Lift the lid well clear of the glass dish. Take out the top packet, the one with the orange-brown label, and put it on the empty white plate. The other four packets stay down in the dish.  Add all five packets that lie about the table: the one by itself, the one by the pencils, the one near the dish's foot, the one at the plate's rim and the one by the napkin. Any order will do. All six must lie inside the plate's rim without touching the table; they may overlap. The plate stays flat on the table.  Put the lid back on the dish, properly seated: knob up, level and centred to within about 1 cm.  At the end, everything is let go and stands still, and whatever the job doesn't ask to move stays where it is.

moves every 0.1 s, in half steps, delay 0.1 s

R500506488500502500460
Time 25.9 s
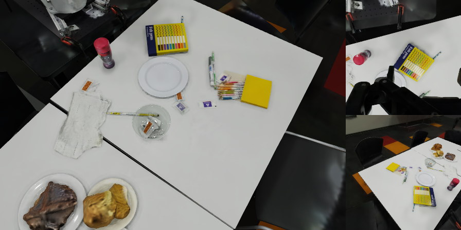C563 R472562458492600504579504562088e367505497

R503512477500502500460
R506530443500506498460
R510546410498508498466
R510566371498512498475
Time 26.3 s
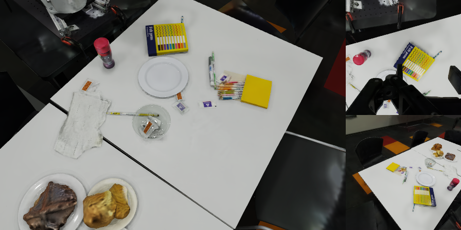C563 R473564455492600504580504560063e368504497

R511580349498512498484
R512588337498514498493
R511590335498512498500
R513590335498512500500
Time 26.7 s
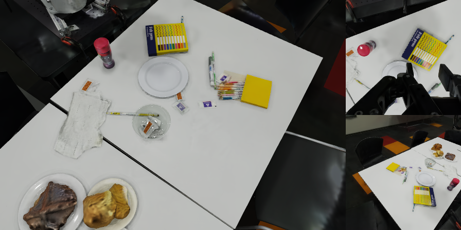C563 R475575435495600503584503554042e375501493

R514588337498512500500
R516588336498512500500
R518588336498512498500
R519584334498512498500
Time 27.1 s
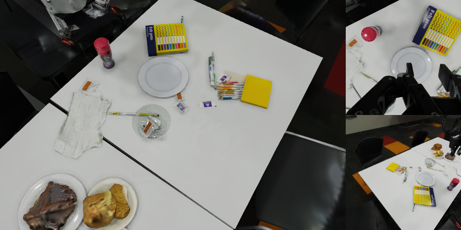C563 R476589412496600503588502547042e387497483

R521582332498514500500
R523580327498514500500
R524582325498512500500
R526584325498512500500
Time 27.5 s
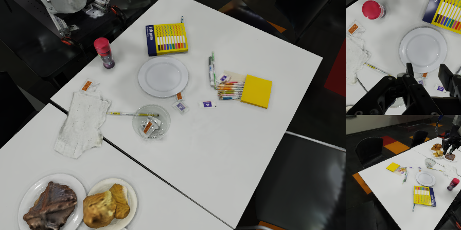C563 R478602389498600502592501539042e399495468

R526586323498512500500
R526588323498512500500
R526588321498512500500
R524592323498512498500
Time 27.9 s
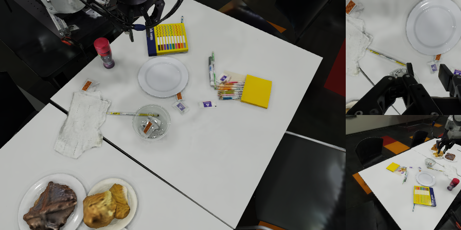C563 R480614366499600502595500531042e411499449

R524596325496512499500
R524604335496510501500
R521610348498506500500
R520604380
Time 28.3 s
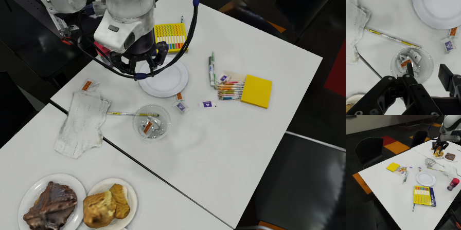C563 R482628344500600501597500524042e420509432

R517592407
R514568438
R510544458
R506520473
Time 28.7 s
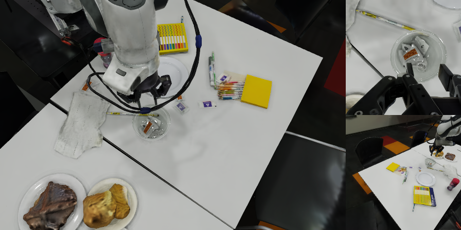C563 R484643333500600502597500523042e426519420

R503504479
R501496482
R500494484
R498496486
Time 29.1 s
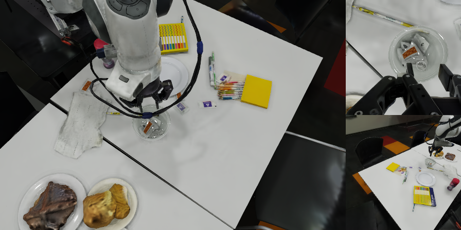C563 R485644332500600501597499523042e427521418

R498498488
R496498488
R497500490
R497502494
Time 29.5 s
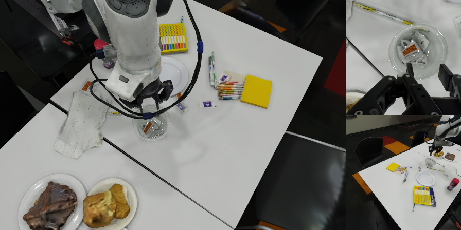C563 R485644331500600501597500524042e427521418

hold
hold
hold
hold
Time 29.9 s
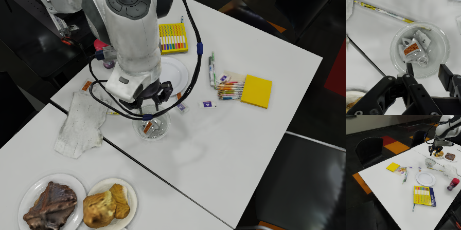C563 R484644330500600500597500524042e427522418

hold
R500510502
R502520502
R504538501
R504552499
R506552499
R506544499
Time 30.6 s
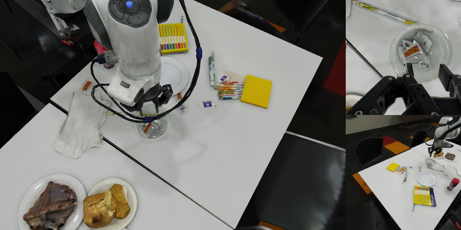C563 R484649331500600501597500524042e428523417

R506526497
R506510497
R506500497498502500460
R506498499498502500460
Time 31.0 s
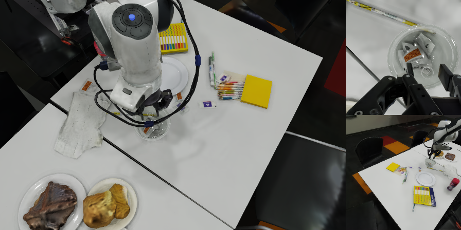C563 R484654330500600501597500524041e429526415

R504498501498502500461
R503500504498502500470
R503500504498502500479
R501500504500502500483
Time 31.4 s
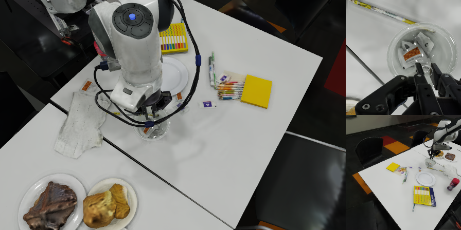C563 R484653330500600501597500524017e429526415

R501500506500502500483
R499500506500502500483
R497492508
R495484511
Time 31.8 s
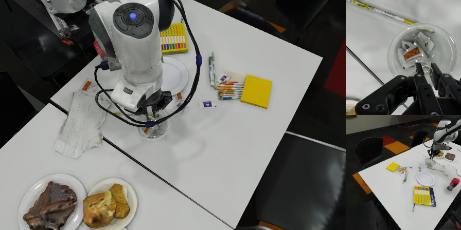C563 R485653330500600500597500524017e429526415

R493460509
R493438509
R493420509
R491412509
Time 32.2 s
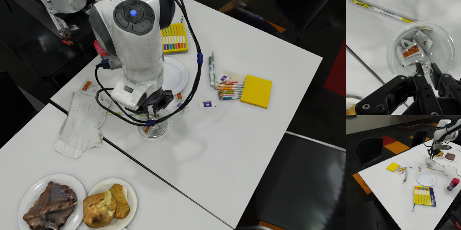C563 R486651330500600499597500523017e429525416

R488422514
R486436514
R486458514
R486474516
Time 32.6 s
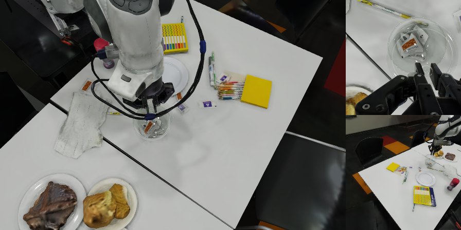C563 R486642329501600498597500523017e427521418

R486482516
R486484514
R486484514
R486484514
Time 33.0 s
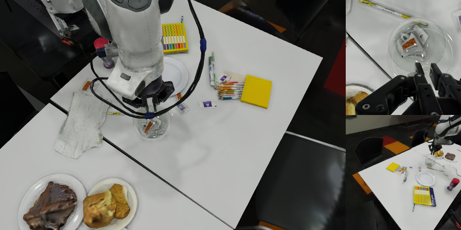C563 R486641329501600499597500523017e427521419

R488484512
R491484509
R495490507
R499496506
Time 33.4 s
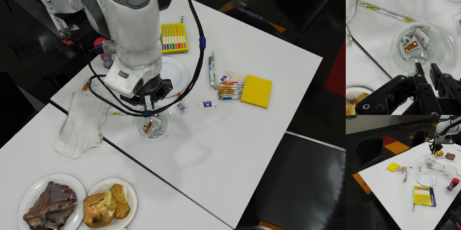C563 R485639330499600500597501523017e427520420

hold
R500504502
R502504500
R504502497
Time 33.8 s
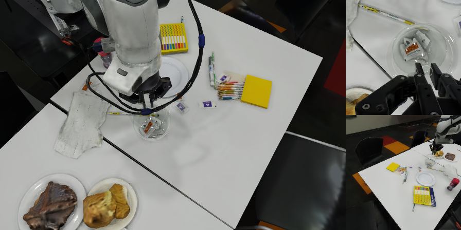C563 R484639331499600501597501523017e426519420

R504502497
R504502497
R504500497
R503500495
R504500497
R497502506
R490504516
R468510543
R447512570
R421516602
